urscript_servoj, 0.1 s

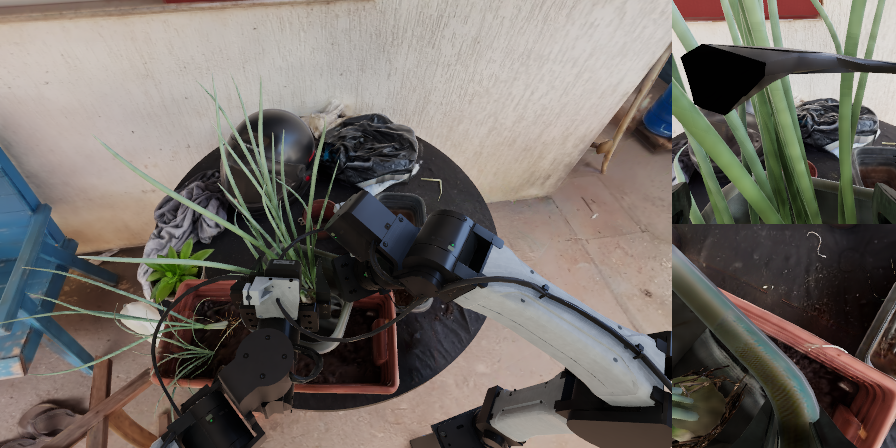R joints 40 87 100 -74 8 33, 278 -103 289, 46 20 -87, 13 -98 -15, 14. L joints -63 79 62 10 -43 -5, 293 -8 340, 94 -34 -9, -34 -94 -1, 88. Camera 37 -3 800, 55 -17 -82, -30 -95 0
servoj([0.7038, 1.5137, 1.7448, -1.2996, 0.1418, 0.5757]) # right
rq_move(218) # right
servoj([-1.0938, 1.3787, 1.0745, 0.1772, -0.7466, -0.0820]) # left
rq_move(26) # left

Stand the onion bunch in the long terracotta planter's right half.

rq_move(255) # right
servoj([-1.0767, 1.4075, 1.0897, 0.1949, -0.7208, -0.0751]) # left
rq_move(30) # left
